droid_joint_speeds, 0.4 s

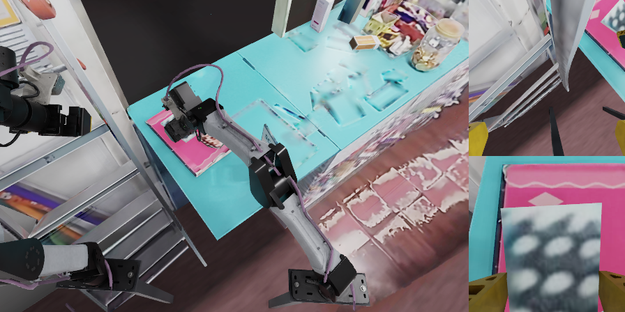R joints 44 153 143 -45 -2 -3, 457 146 62, 40 44 -81, 74 -67 0, 65. L joints 13 77 98 -84 7 10, 274 357 300, 46 -1 -89, 2 -100 2, 94. Camera -90 -42 827, 50 1 -86, 5 -100 2

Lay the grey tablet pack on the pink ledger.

[0.01, 0.04, 0.05, 0.01, 0.00, -0.02, 0.74, 0.00, 0.00, 0.00, 0.00, 0.00, 0.00, 0.00]
